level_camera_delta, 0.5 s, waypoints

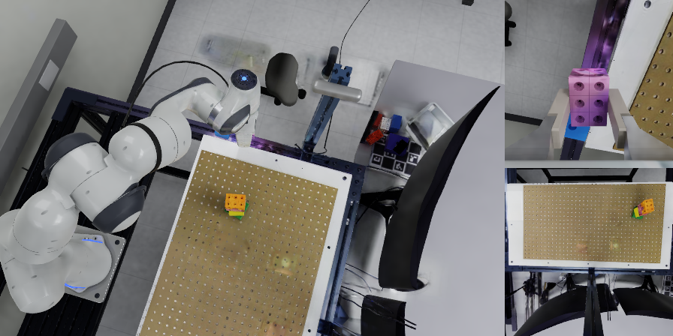R -25 1164 487, -1 100 -1, -3 -1 -100, 41. Camera 1236, 0 96 29, 100 0 0

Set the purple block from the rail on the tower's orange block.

R475384331500503500459
